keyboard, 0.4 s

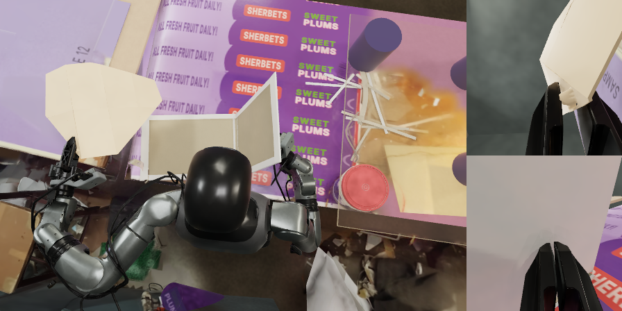R 70 833 223, -81 -17 56, 52 21 83, 0. L -372 727 171, 8 7 99, 1 100 -8, 10. Camera 928, 2 98 19, 100 -2 0

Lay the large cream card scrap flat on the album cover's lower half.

L> d44 r3 w10 k1 e8 l1 x10
